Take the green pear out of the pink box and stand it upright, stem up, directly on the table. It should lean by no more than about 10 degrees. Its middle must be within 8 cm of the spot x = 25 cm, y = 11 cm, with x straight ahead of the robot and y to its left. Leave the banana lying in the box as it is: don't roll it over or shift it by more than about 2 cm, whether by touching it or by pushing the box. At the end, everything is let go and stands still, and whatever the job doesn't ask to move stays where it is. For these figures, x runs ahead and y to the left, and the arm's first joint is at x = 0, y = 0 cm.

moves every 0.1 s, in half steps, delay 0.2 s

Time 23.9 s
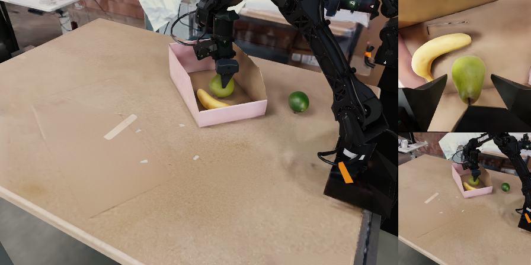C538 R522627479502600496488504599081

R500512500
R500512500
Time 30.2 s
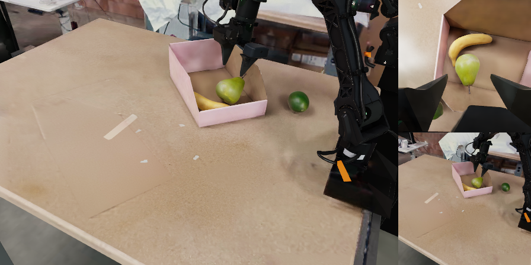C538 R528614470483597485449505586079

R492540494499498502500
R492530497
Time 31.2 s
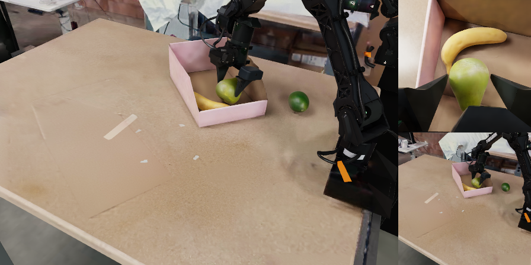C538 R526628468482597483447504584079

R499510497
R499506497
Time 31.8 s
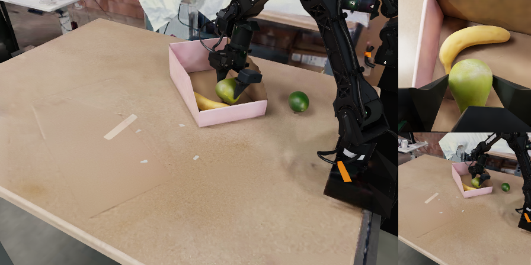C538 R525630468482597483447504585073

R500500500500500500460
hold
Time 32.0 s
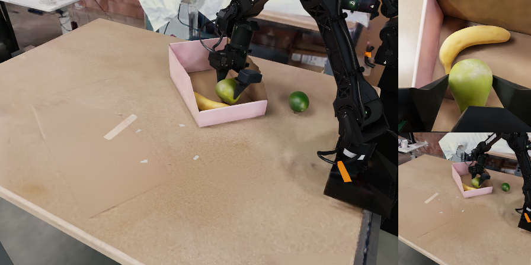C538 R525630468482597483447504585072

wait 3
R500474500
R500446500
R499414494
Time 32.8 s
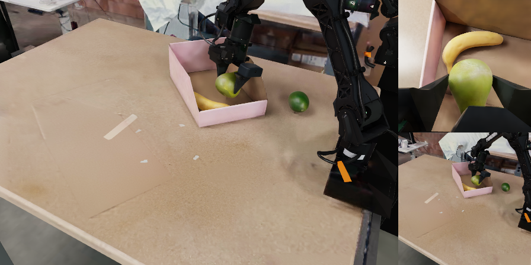C538 R525624468482597484447504585072

R496462439516498487490
R493484435516498487490
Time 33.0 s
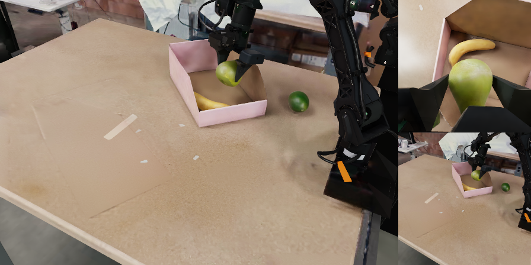C538 R525613466483597485446504584072

R496494435516496487490
R497506433517496485490
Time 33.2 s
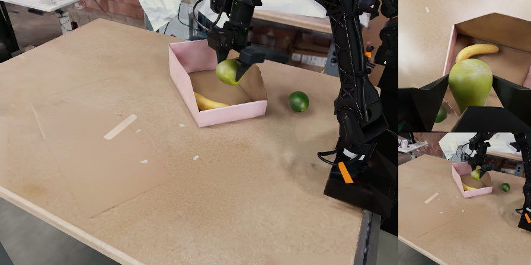C538 R524611460488599490446501584072

R492514429518496484490
R496508456511500491490
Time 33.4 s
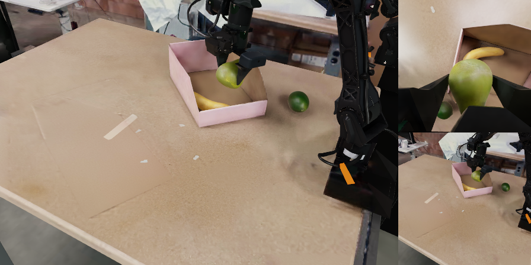C538 R524610454491599494445501583072

R498506457511498491490
R498508446515498488490
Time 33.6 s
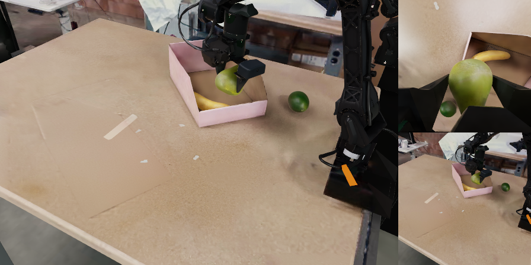C538 R523611446498600502443498582072

R493512428518496484490
R498508457511498491490
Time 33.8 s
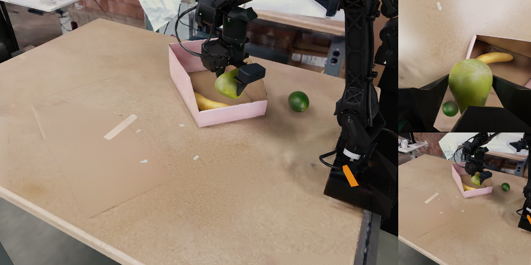C538 R523612442501600505442496581072

R498506457511498491490
R497508444513498487490
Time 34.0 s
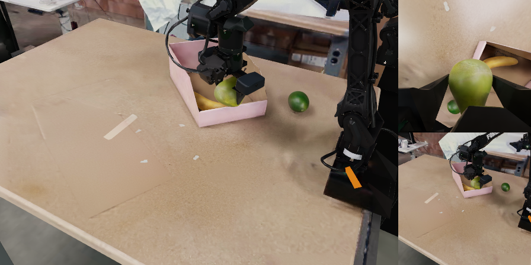C538 R523613436506599512441494580072

R495512429517496485490
R499506458511500491490
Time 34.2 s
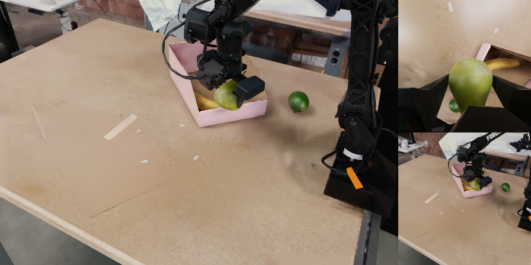C538 R522613431509598515439493579072

R498506457511498491490
R495508443515498488490
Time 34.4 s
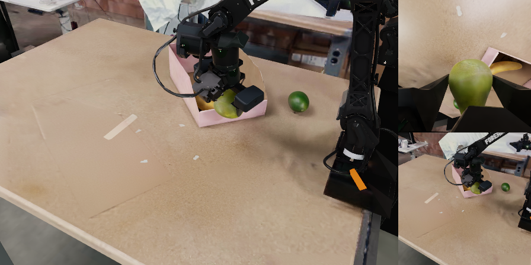C538 R522614425514597521439491578072

R495512429518496484490
R499506458510498490490
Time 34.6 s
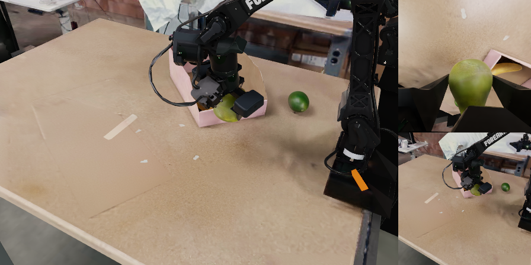C538 R521615421516595525437490577072

R497506459511498491490
R495508443515498488490
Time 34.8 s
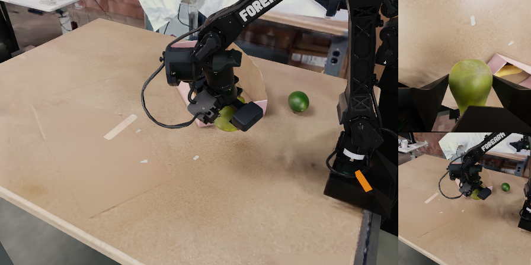C538 R521616414521593531436489576072

R493512428519498486490
R498506460511500491490
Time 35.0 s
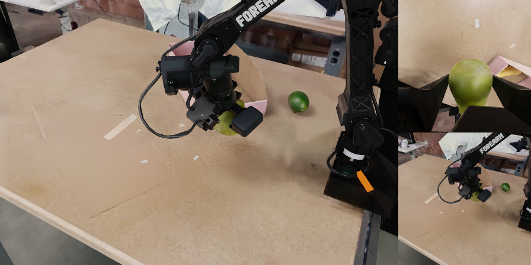C538 R521616410523591535434488574072

R495510461511498491490
R496518449513498487490
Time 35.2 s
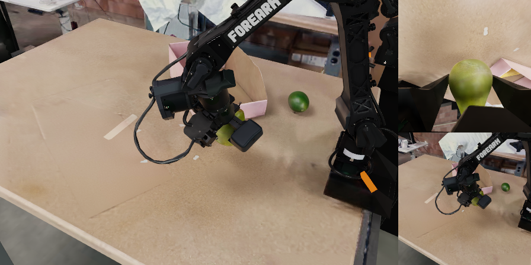C538 R520617405527588540434486574072

R494520438513496487490
R498512464508498491490
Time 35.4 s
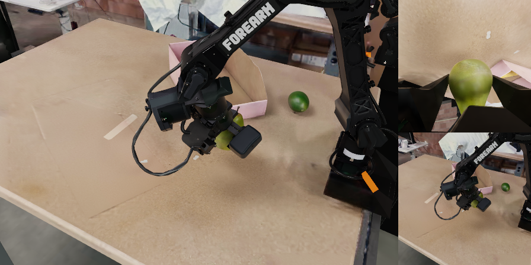C538 R520618400529585544432486572072

R498522484
R500532493
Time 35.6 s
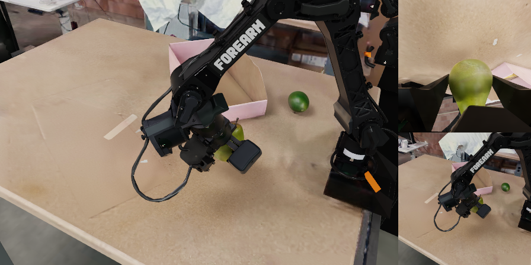C538 R520620394532581548431485571072

R499532494503500499490
R501524496
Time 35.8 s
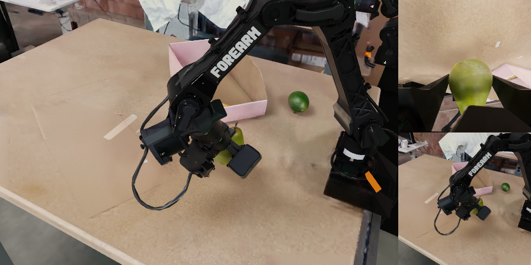C538 R520622393533580549431485571072

R501520498
R500518500
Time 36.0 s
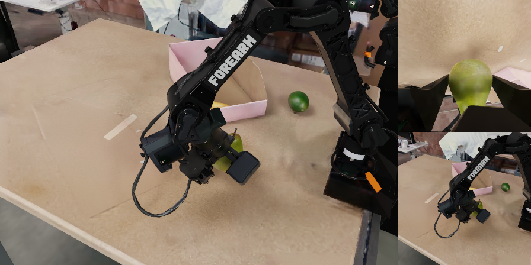C538 R519626393533580550431485571072

R500514500
R500510500
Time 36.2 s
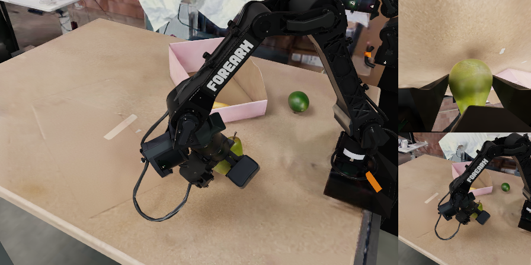C538 R519628392533580550431484571072

R500510500
R502510501
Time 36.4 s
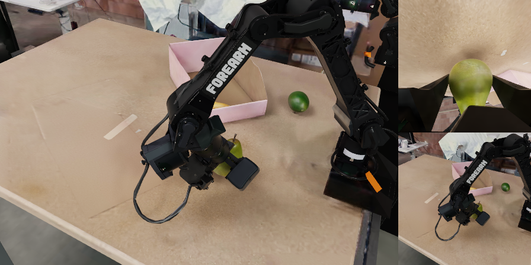C538 R519629392533580550431484571072

R500510500
R500508500
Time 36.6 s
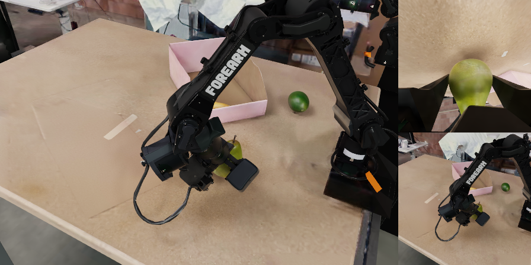C538 R519630392533580550431484571072

R500504500
hold
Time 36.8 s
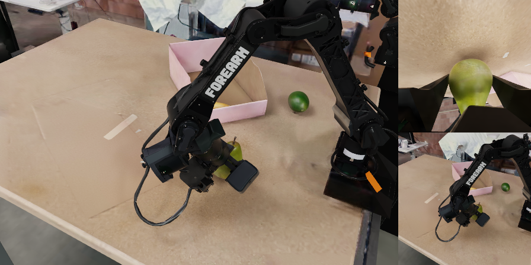C538 R519631392533580550431485571072

hold
hold
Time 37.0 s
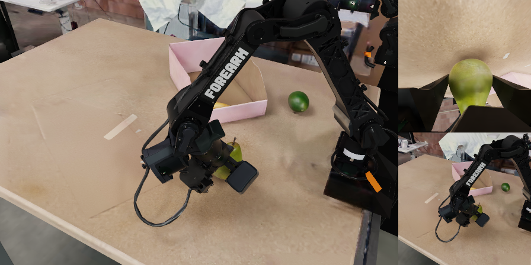C538 R519631392533580550431484571072

R502506501
R500508500
R500508500
R498508499
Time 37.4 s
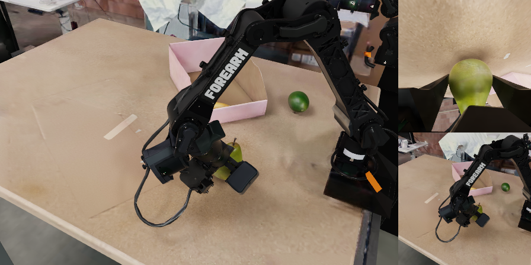C538 R520632392533580550431485571072

R498510499
R500508500
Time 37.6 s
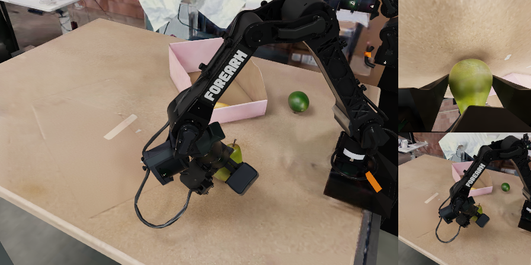C538 R520632392534580550431485571072

R500500500
R500500500
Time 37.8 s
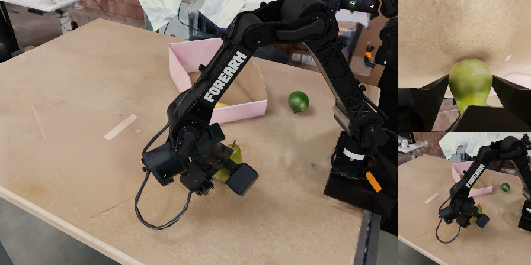C538 R520633392533579551430484570072

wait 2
R500502500500500500514
R500502500500500500510
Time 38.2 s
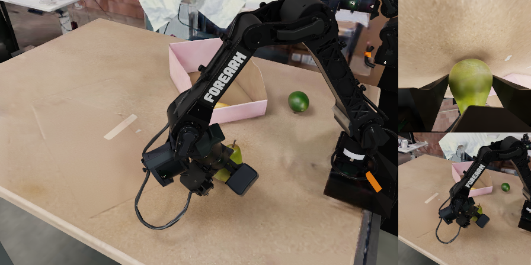C538 R520633392534579551430484570072

R500502500500500500509
R500500500
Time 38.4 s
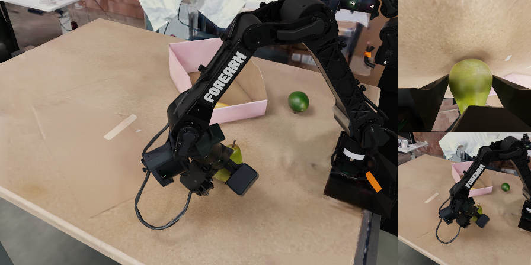C538 R519633392533579551430484570075

hold
hold
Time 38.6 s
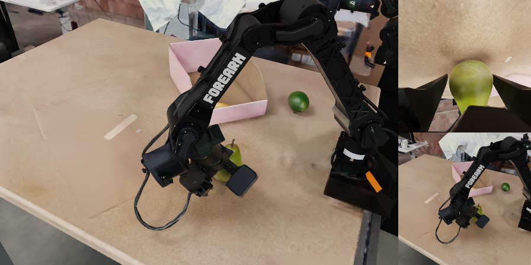C538 R519633392533580551431484570079

hold
R492480490
R486464478
R475436459
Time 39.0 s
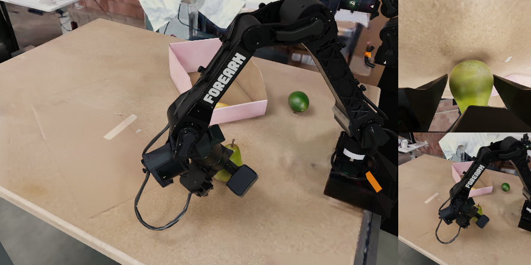C538 R519633392533580551431484570079

R468418447
R466410443
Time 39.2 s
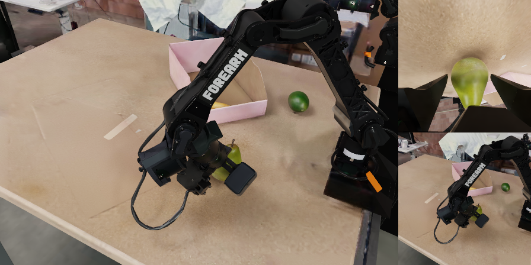C538 R517628389533579551430484570079

R468414447
R483450469
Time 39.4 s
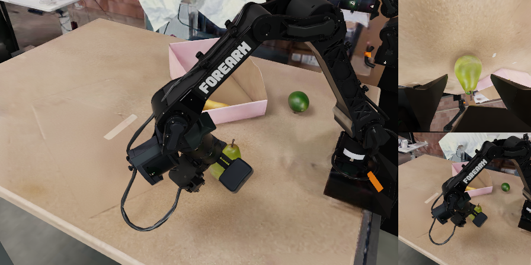C538 R514620384533579551430484570079

R495484489
hold
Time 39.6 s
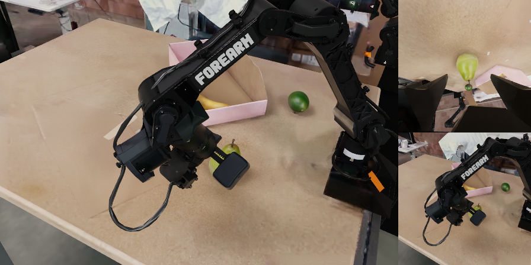C538 R511612379533579551430484570079

hold
hold
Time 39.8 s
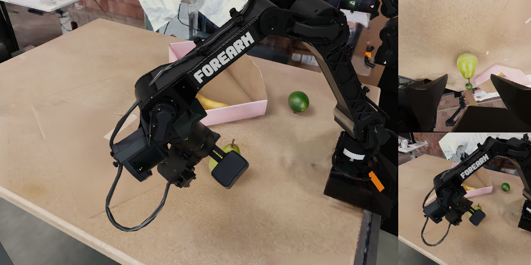C538 R510611378533579551431483570079

hold
hold
